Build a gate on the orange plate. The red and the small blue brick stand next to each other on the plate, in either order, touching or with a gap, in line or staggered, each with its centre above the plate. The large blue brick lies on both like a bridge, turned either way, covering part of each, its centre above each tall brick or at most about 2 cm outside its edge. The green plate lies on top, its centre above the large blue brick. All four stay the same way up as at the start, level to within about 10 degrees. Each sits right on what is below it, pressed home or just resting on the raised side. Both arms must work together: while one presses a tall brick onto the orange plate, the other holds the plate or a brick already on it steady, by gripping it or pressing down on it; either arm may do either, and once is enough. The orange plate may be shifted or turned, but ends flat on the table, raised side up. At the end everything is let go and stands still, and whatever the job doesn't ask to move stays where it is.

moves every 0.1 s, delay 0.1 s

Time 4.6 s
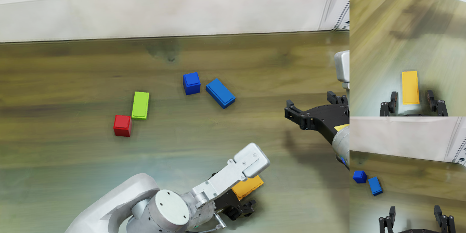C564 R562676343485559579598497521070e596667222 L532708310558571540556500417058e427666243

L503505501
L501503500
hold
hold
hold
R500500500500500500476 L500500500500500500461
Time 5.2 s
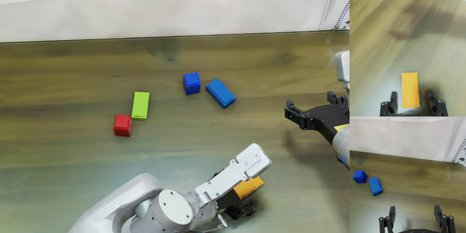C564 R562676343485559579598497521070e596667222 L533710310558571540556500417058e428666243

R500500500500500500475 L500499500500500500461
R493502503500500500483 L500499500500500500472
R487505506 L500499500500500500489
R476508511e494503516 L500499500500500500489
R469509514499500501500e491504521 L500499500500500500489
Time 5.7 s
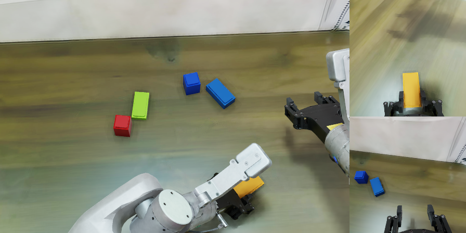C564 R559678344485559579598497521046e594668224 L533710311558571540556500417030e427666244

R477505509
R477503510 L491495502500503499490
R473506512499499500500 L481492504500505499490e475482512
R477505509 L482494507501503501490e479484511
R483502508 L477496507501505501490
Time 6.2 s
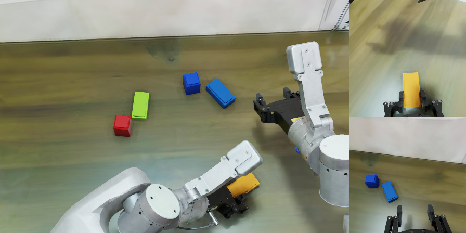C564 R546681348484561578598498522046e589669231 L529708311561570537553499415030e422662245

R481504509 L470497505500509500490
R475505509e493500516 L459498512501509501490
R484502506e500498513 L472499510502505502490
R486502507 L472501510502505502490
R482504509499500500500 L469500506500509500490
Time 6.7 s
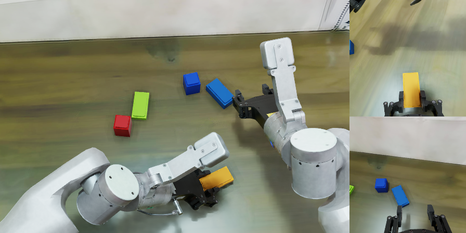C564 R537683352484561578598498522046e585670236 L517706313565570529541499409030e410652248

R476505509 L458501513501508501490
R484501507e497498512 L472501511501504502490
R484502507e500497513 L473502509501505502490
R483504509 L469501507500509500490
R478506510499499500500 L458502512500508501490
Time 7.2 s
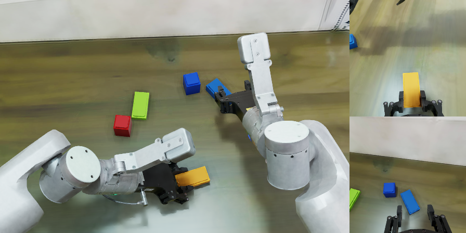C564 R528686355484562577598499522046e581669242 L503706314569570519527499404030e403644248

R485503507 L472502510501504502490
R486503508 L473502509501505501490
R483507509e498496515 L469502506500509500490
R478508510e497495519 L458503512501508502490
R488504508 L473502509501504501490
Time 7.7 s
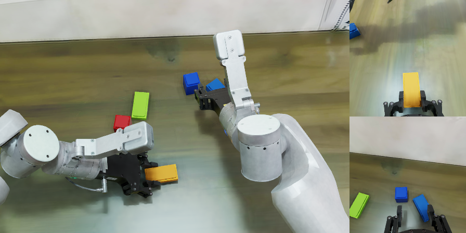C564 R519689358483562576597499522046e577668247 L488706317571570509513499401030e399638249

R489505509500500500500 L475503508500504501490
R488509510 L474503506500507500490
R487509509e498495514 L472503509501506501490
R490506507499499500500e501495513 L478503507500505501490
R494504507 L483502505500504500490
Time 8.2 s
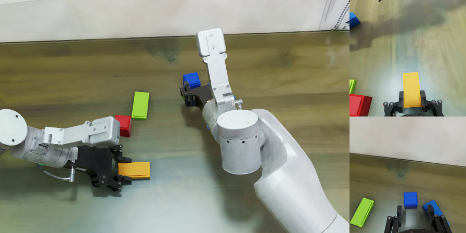C564 R513693362482563576597500523046e575667252 L475707320571570501502500400030e398635250

R497502505 L490501504
R496503503 L492503503500501501490
R497504504 L492504502500502501490
R497504504e505496507 L492504502500502500490
R498503503e506496507 L493504502
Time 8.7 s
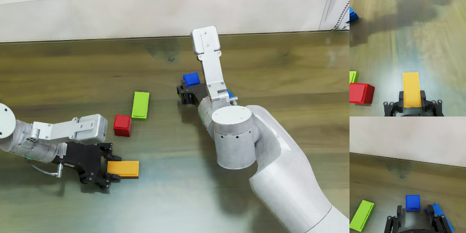C564 R511695364482563575597500523046e574666255 L470708321571571498498500400030e399635252

R501503504 L493504502500502500490
R500504504 L493503502
R498504503 L493503503501502500490
R498502502 L496502501e499493505
L498501500e499492504
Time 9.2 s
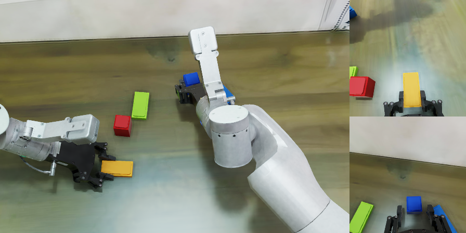C564 R511697365483563575597500523046e575665257 L467710321571570497495500400030e400635253

Re504498503 L497501500
Re504498503 L497501500
R502499501 L498501500
L498501500
L498501500
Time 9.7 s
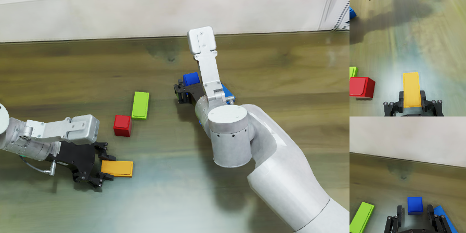C564 R510697365482563576597499523046e576664258 L467710321571570496494500400030e400634254

hold
hold
hold
hold
R499506505
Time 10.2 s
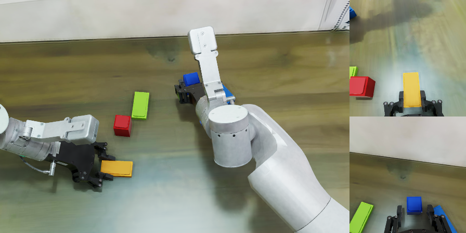C564 R511697365482563575597499523046e576664258 L467710321571570496495500400030e400634254

R498511509
R499514509
R499508506
R499506505
R498506505
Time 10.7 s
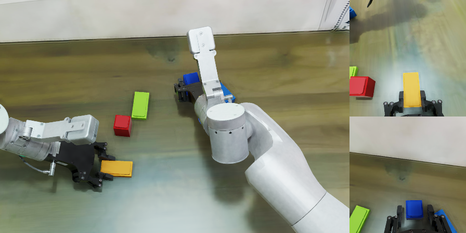C564 R510701369482563576597500523046e575663260 L467710321571570496494501400030e400633254

R498507504
R498507504e504496507
R498506504e504495507
R501505505
R501505504
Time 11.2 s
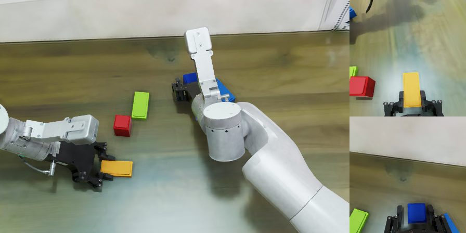C564 R509704371482563576597500523046e575662263 L467710321571570496495501400030e400633254

R499504502
hold
hold
hold
hold
R500500500500500501473
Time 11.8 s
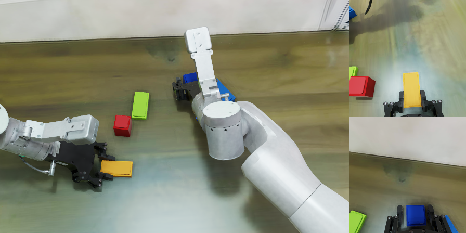C564 R509705371482563576597499523046e575661263 L467710321571570496495501400030e400633254

R500500500500500501473
R501500500500500501482
R501500500500500500489
R501500500500500500489
R500500499500500500489
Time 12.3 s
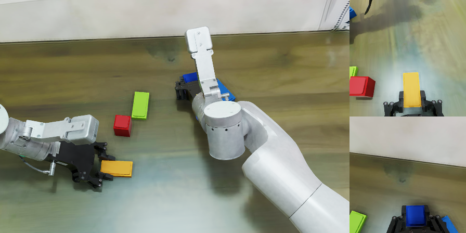C564 R509705372482563576597500523031e575661263 L467710321571570496495501400030e400633254

R498489498500499500490
R497479497500498500490
R487474491501491501490
R480476485501484501490
R479483481501481500490
R481487481501481499490
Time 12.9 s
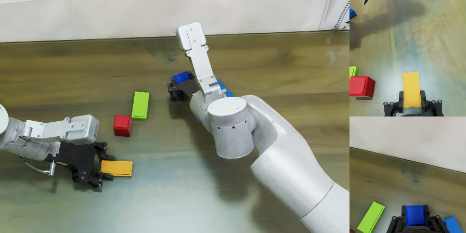C564 R503696366469563571592501539031e580660264 L467710321571570496495501400030e400633254

R483491480500482499490
R484492480501482499490
R485494479501481499490
R486496478501481499490
R487496479501482499490
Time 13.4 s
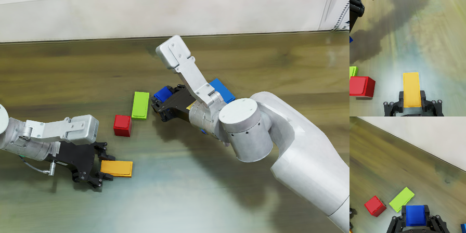C564 R493693354447563557574501568031e590655267 L467710321571570496495501400030e400633254

R487497478501482499490
R488497478501482500490
R489498478501482500490
R489500477502482499490
R489500476502482499490
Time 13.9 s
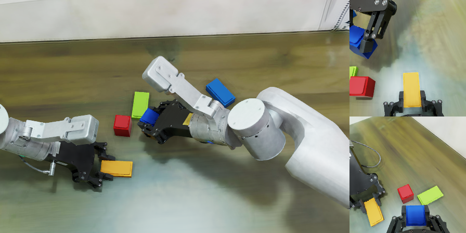C564 R486692340431562536547501588031e597648271 L467710321571570496495501400030e400633254

R489502475501482499490
R490503477500482499490
R495502488500490499490
R495502492501492499490
R491504487501490500490
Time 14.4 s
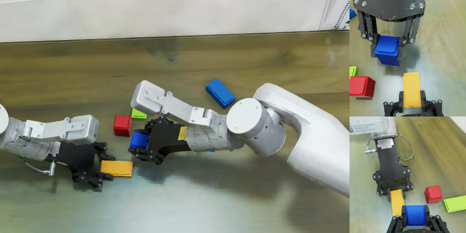C564 R481693329424563517522501598031e598643275 L467710321571570496495501400030e400633254

R491505486501490500490
R493504490500493500490
R493504494500495499490
R493504497501497499490
R493503498501498500490
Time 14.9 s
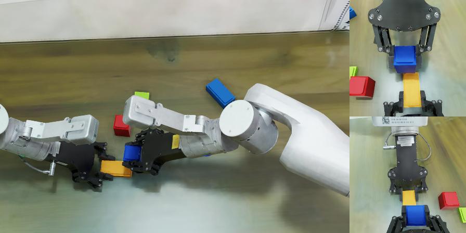C564 R478696323422563507509500600031e596642277 L467710321571570496495501400030e400633254

R494503498500498500490
R494504497500498500490
R494503498500498500490
R495503498
R498501499
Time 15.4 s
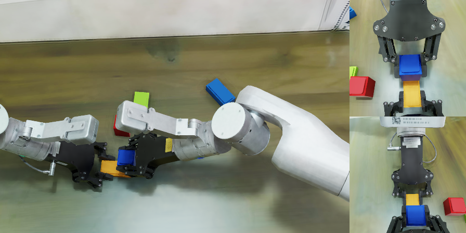C564 R475697322422563505506500600031e594643278 L467710321571570496495501400030e400633254

hold
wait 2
R498504502501499500490
R496507503
R496510502
R497510501
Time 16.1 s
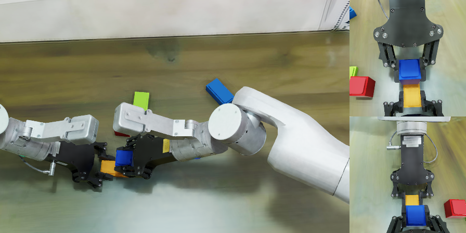C564 R474699322422562505505499600031e592643279 L467710321571570496495501400030e400633254

R498507500499499499490
R499506499
R500506500
R502507500
R503508499
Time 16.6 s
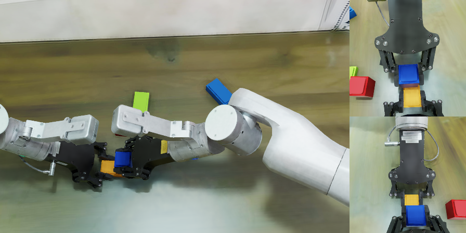C564 R473702323422563504504500600031e590644279 L467710321571570496495501400030e400633254

R504510498
R505511497
R505511497
R505511497
R505511497
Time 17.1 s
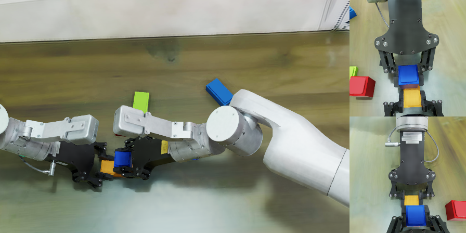C564 R473702323421561504504499600031e591644279 L467710321571570496495501400030e400633254

R505510497
R505510497
R505510497
R505510497
R505510497
R505510497
R505510497
R502505499500500499528 L500500500500500500528
R500499500500499500528 L500500500500500500528
R506489500500500501521 L498496500500500500522
R512480501500500501505 L496493500500500500506
R519475506500503497500 L495487501
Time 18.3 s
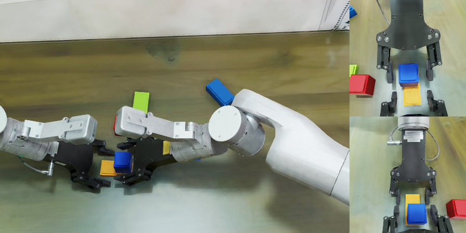C564 R474700322421561503503499600057e592643279 L465709321571571497495500400056e399633253

R522473512500505494500 L496481503
R518474512501505495500 L498482504e495486503
R518482518500508492500 L499481508501501501500e497485506
R520489523498511489500 L498479510501502503500
R521490528498513489500 L502477515501502504500
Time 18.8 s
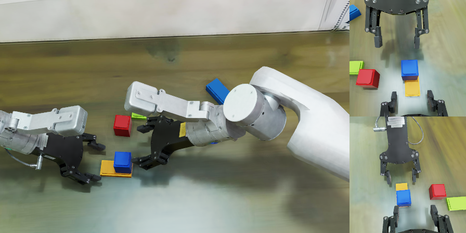C564 R485691328431571511515500599057e598638280 L462703323569572496495499400057e398628254

R520492527498513490500 L506480517501502504500
R521496526497514490500 L510483520502502505500
R523498526496515490500 L510486521502502505500
R525500525496515491500 L512487521502503505500e514486523
R526501525495514492500 L513490521501502506500e516484524
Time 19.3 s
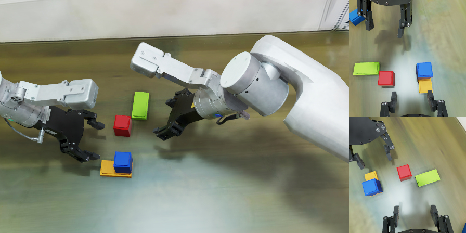C564 R497690342451584522539499592057e594635283 L462696331562579495493500400057e401625261

R515501515497509496500 L509492514501502504500
R516501516497509496500 L511494513501502503500
R523505517495512495500e497490507 L511497515501502505500
R519503515497510496500e500487508 L513495512501502503500
R523503517498509495500 L512498511501502502500e514489514
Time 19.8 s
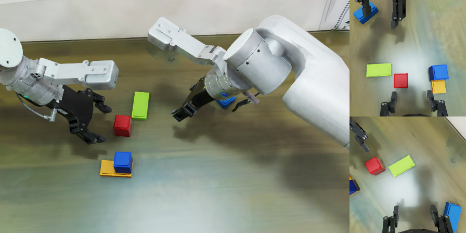C564 R507692351464590524557501582057e591634285 L465695339554584495491500400057e408620269

R527506518496512495500 L512502513501502504500e517489516
R525506517497511495500 L511501511501502504500
R522506515498509496500 L510501506
R520508513497509498500 L507503502
R520510511497508498500 L507503501
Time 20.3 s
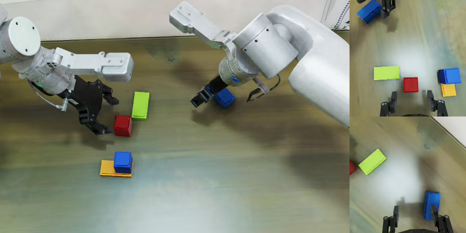C564 R518695359474593525570500571057e591628288 L468696344550587495490500400057e413618275

R516508509498506498500 L507503500e505493505
R511505506499505498500e500489505 L506502500e504491505
R507506505499503499500e500487505 L503499500
R508505507500502498500 L504497500
R506505506 L506497500
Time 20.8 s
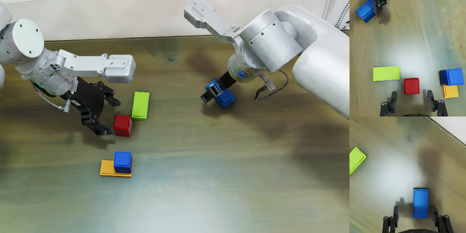C564 R524699362479595524576500565057e590626290 L468698344549587495490500400057e414616276

R502506503500502500500 L506497500
R503506502e500488504 L506497499
R503507501e500485505 L504498500e502491503
R508503506500501498500 L503499500e502490503
R504500504
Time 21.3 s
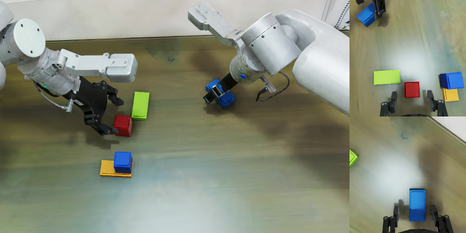C564 R525703364480595524578500563057e590623291 L470698344551586494490500401057e415615277

hold
hold
hold
hold
hold
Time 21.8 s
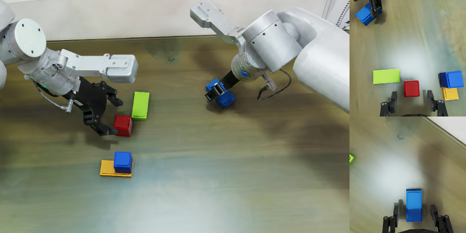C564 R526703364481595524578500562057e590622291 L470698344550586494489500401057e415614277

hold
hold
hold
L503507499
L505514499
L505517497
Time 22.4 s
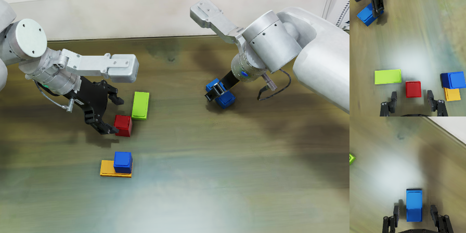C564 R526703364481595524578500562057e590622291 L471699345550586495490501401057e415614277

L502512497
L502510498
L502510498
L502510497500500501500e504499502
L501510498e504498503
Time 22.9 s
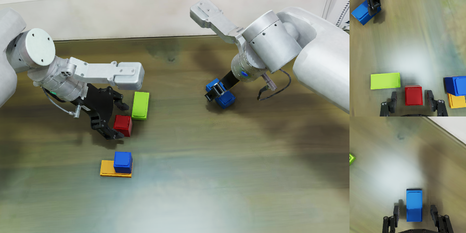C564 R526703364481595524578500562057e590622291 L472704344550586495490500401057e417617278

L502508499
L502507499
L502506498
L501505498
L500503499
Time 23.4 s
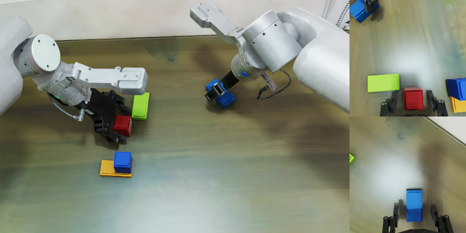C564 R526703364481595524578500562057e590622291 L473707344550587495490501401057e419617279

L499502499
L500502498
L500502498
L500502498
hold
hold
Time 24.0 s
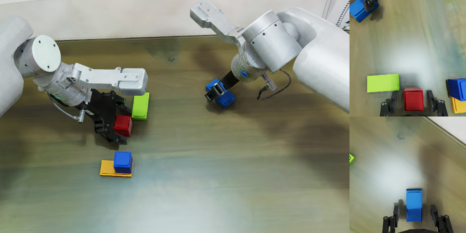C564 R526703364481595524578500562057e590622291 L473707344550587495490500401057e419617279

hold
L500500500500500500461
L500500500500500500461
L500500500500500500473
L500500500500500500489
L500500500500500500489
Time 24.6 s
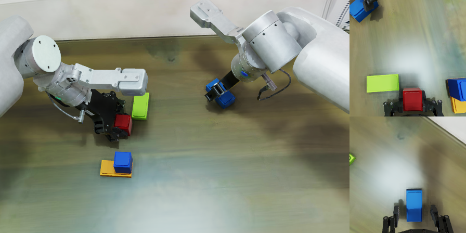C564 R526703364481595524578500562057e590622291 L473707344550587495490500401031e418616279

L500500500500500500489
L499490500
L499481499
L490471493
L482466485500498500490
L476475479
L476485475501498500490
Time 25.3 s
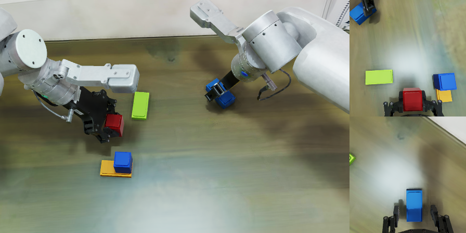C564 R526703364481595524578500562057e590622291 L469698339549587495491499400031e411611274

L479493479
L486498481501498500490
L491503482
L492505481500499500490
L493504486
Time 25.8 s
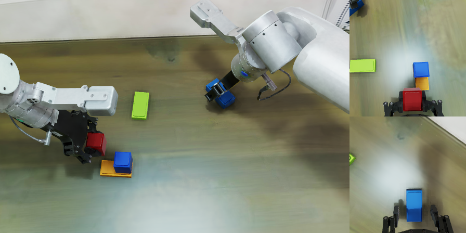C564 R526703364481595524578500562057e590622291 L462696328549587497494500400031e400608264

L495503490500499500490
L500503494
L503504496
L504505497
L505505498
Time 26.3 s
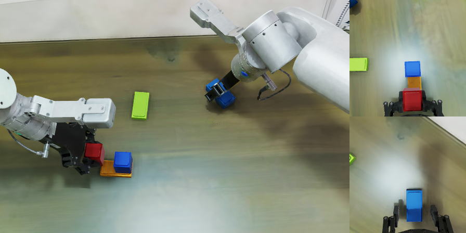C564 R526703364481595524578500562057e590622291 L462698324550587498495500400031e397608261

L506505498
L506505498
L503503498
L501501499
hold
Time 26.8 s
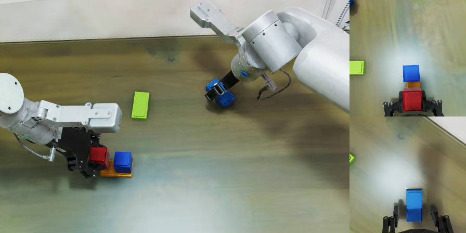C564 R526703364481595524578500562057e590622291 L464700323550587497495500400031e398609262

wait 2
R499504501 L503503500
R499509502 L507506499
R499507501 L506505498
R500508500 L504505498
R500508500e497493504 L502506499500499500490
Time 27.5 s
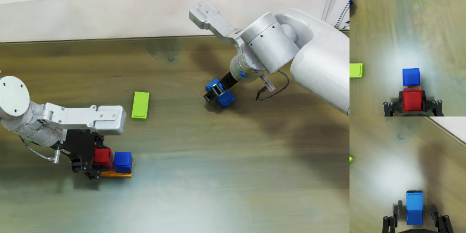C564 R525705365480595524578500562057e588622291 L466702323549587498495500400031e399609262

R500509500e496491504 L502507499
R501506503 L501505499
R500505503 L501504500
R499507501 L500503501
R500506500 L500502500
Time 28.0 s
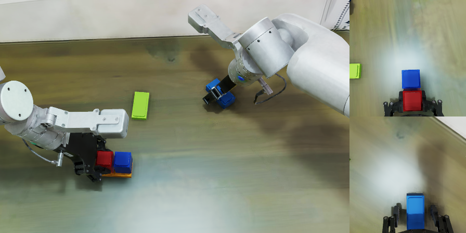C564 R525708365480595524578500562057e587621292 L466704322549587498496500400031e399610263

R500504499
R500502500e499495502
Re499495502
R501499501
hold
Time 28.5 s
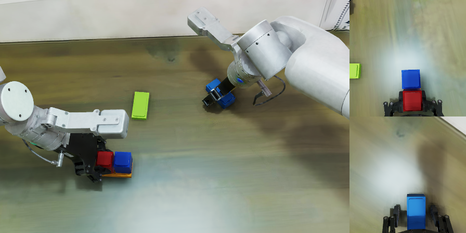C564 R525709365480595524578500562057e586620293 L466704322549587498496500400031e399610263

hold
hold
hold
hold
hold
